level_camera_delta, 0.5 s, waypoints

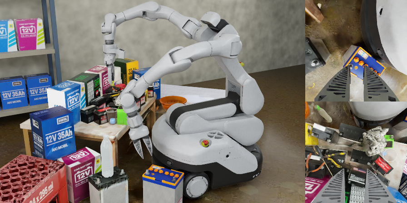R -267 628 2127, 0 100 1, -11 1 -99, 59. L -33 892 1616, 29 96 -1, 94 -28 19, 38. Camera 861, 0 34 94, 100 0 0

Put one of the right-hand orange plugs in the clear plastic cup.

R498498496499500501501 L522547504497476531493
